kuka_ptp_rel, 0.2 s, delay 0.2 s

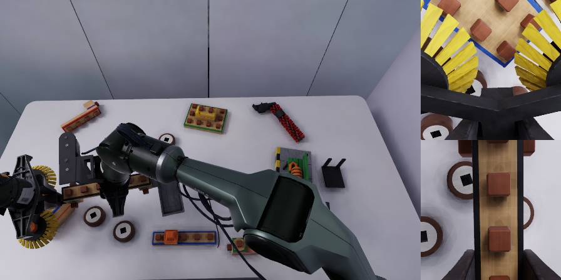R joints 61 131 -115 5 56 -46, 253 189 149, 13 40 -91, 95 21 23, 31. L joints 16 69 -37 -12 49 -81, 225 323 138, 24 -11 -96, 95 22 22, 28. Camera 2 -33 704, 55 -1 -83, -2 -100 0

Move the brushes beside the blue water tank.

R: PTP_REL {A1 -0.09, A2 -0.13, A3 0.14, A4 -0.02, A5 -0.09, A6 -0.01}
R: GRIP(0.5)
L: PTP_REL {A1 -2.11, A2 0.23, A3 0.06, A4 0.54, A5 -0.60, A6 -2.35}
L: GRIP(0.0)
